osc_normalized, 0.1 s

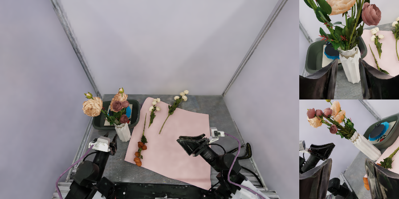R 201 -75 296, 68 70 23, 58 -31 -76, 59. L 213 265 293, 99 -13 6, -13 -98 -14, 36. Camera -48 55 884, 64 4 -77, 3 -100 -2

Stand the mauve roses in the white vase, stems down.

[0.000, 0.000, 0.000, 0.000, 0.000, 0.000, -0.45, -0.001, 0.002, -0.001, 0.000, 0.000, 0.000, 0.12]
